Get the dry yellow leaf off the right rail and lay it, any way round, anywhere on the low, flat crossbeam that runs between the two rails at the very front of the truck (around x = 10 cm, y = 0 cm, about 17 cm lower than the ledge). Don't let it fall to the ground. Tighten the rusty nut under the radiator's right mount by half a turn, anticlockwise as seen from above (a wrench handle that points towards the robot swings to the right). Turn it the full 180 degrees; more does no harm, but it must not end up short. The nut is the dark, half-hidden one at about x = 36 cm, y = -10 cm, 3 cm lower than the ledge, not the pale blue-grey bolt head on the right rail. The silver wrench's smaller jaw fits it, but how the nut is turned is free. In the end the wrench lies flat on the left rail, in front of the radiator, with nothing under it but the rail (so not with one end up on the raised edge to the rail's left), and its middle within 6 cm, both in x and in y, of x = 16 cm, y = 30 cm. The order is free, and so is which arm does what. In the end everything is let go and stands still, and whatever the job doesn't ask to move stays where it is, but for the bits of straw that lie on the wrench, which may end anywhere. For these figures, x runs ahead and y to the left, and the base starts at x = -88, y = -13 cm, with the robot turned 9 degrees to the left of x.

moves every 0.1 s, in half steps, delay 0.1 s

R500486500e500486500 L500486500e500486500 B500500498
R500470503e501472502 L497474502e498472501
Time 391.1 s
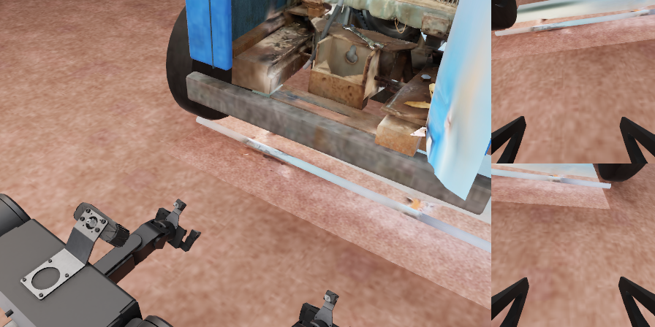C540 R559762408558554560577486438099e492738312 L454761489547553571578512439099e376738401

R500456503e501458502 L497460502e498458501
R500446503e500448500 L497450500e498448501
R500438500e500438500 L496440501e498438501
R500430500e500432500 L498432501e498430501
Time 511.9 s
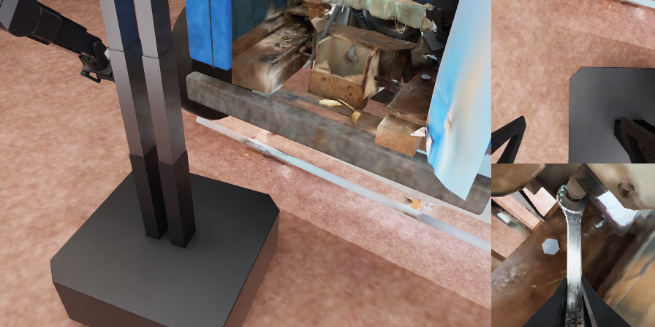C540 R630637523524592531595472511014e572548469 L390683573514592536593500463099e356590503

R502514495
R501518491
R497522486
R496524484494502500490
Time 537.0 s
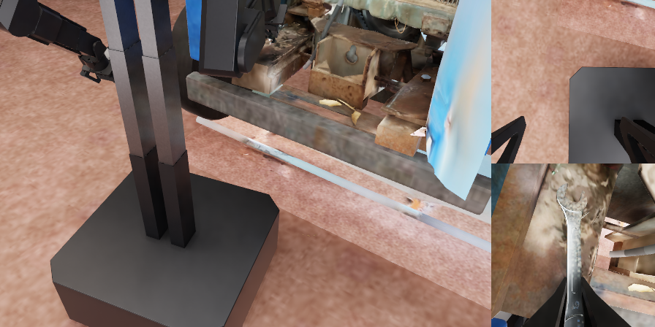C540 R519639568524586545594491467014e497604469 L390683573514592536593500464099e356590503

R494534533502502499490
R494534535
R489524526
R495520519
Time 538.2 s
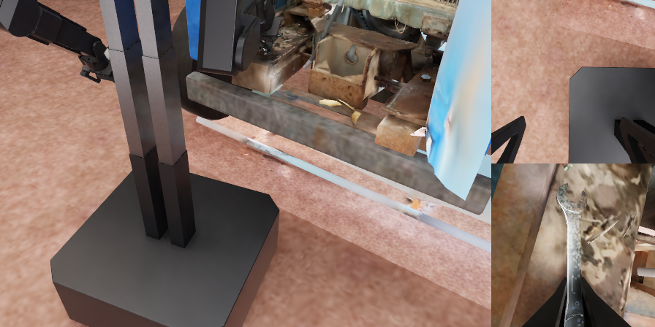C540 R517651576524586545594492466014e495608477 L390683573514592536593500464099e356590503

R499502509
R499500509
R499498509
R499498509
R499498509
R499500509
R499500509
R499498507
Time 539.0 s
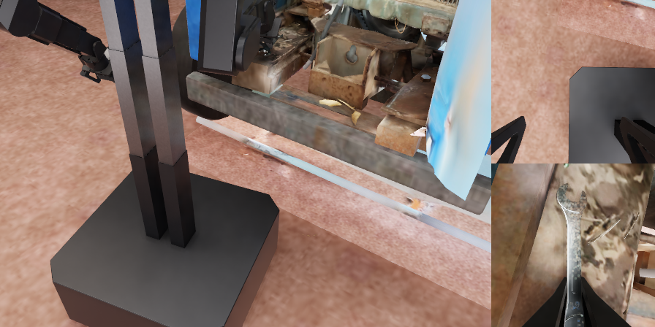C540 R517651577524586545594492466014e495608477 L390683573514592536593500464099e356590503

R500498504
R500498504
R498500505
R500500504
R500500504
R500498504
R500498504
R500500504
R500500504
R500500504501498502526
R500498504501498502526
R501500504500500500521
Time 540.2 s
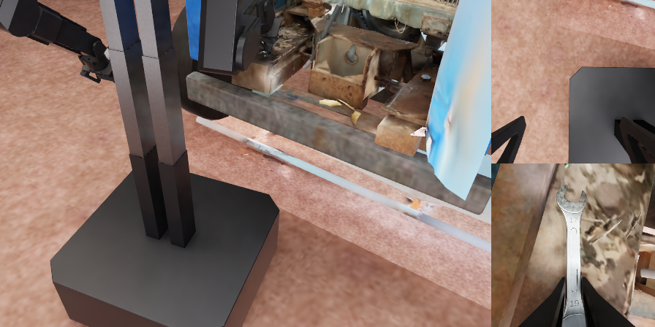C540 R517651577524586545594492466027e496608477 L390683573514592536593500464099e356590503

hold
hold
hold
hold
R501486502
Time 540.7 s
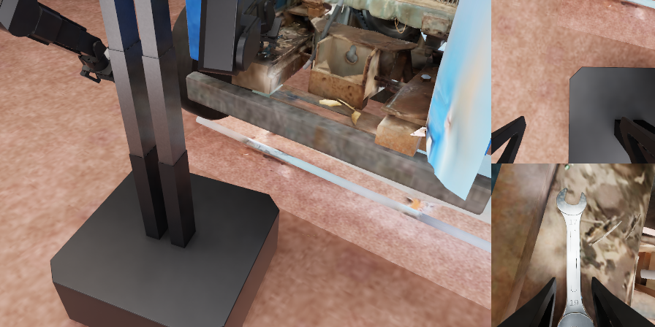C540 R517651577524586546594493465038e496608478 L390683573514592536593500464099e356590503

R501476497
R507460495
R509450490
R513444480
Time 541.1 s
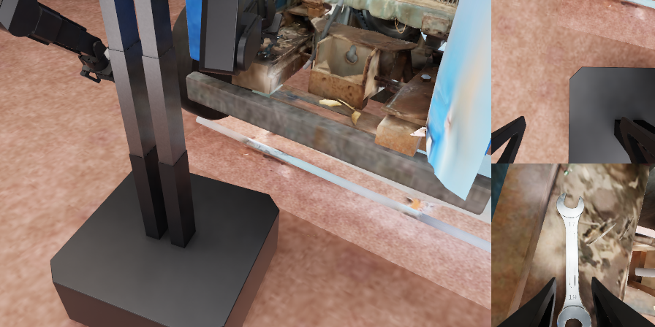C540 R517647577523586545594492465038e496608477 L390683573514592536593500464099e356590503

R514442471
R518440458
R522438457
R517458474
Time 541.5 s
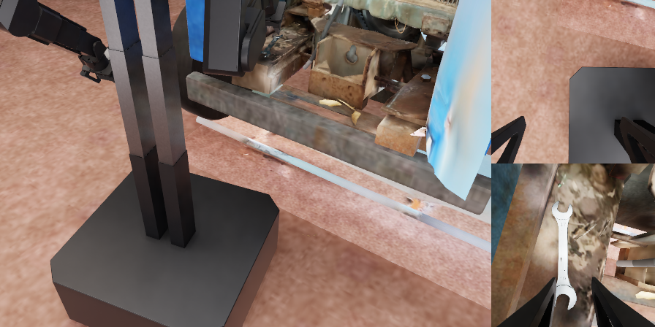C540 R519636572523586545594493466038e499606474 L390683573514592536593500464099e356590503

R508480488
R501498493
R499502492
R499502492
R501502491
R501502491
R501502491
R501502491
R501502491
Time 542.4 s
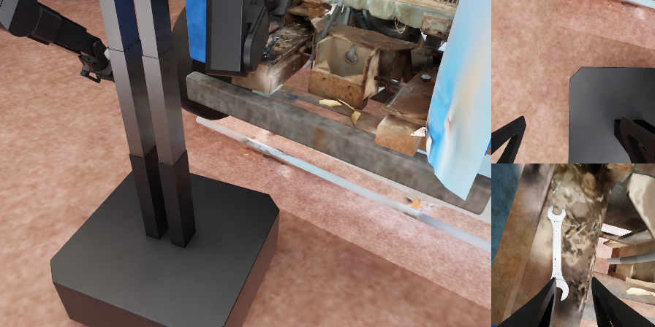C540 R521632571524585546594492466038e500605471 L390683573514592536593500464099e356590503

R500500494
hold
hold
hold
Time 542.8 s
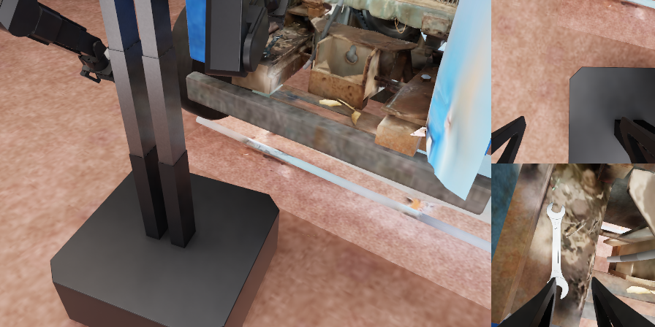C540 R521633570524586546594493466038e500605471 L390683573514592536593500464099e356590503

hold
hold
hold
hold
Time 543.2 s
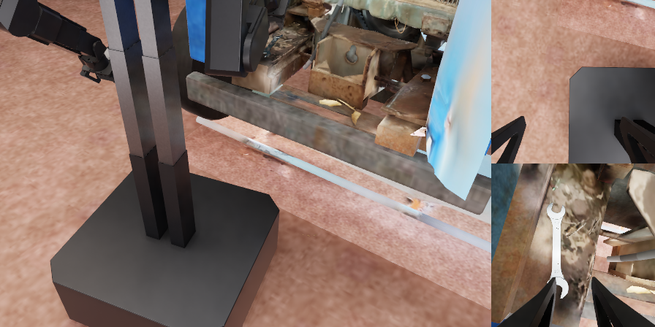C540 R521633570524586546594493466038e500605471 L390683573514592536593500464099e356590503

hold
hold
hold
hold
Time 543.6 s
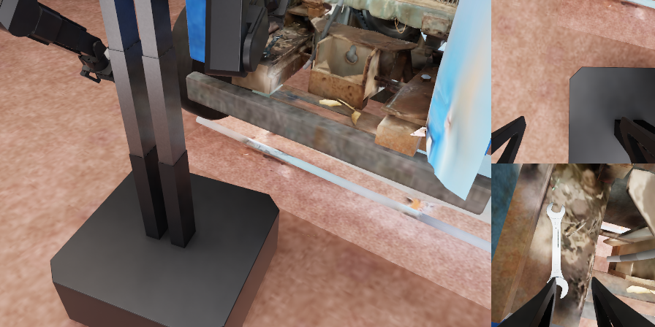C540 R521633570524586546594493466038e500605471 L390683573514592536593500464099e356590503

hold
hold
hold
hold
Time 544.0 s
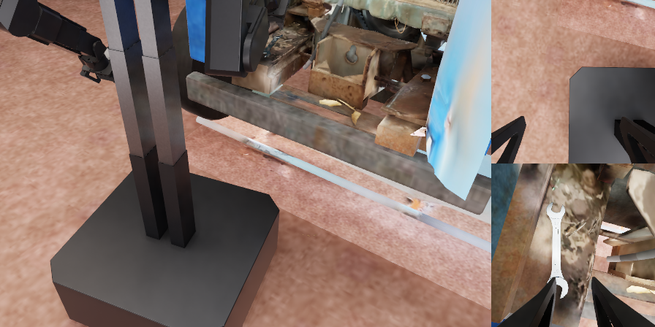C540 R521633570524586546594493466038e500605471 L390683573514592536593500464099e356590503

done
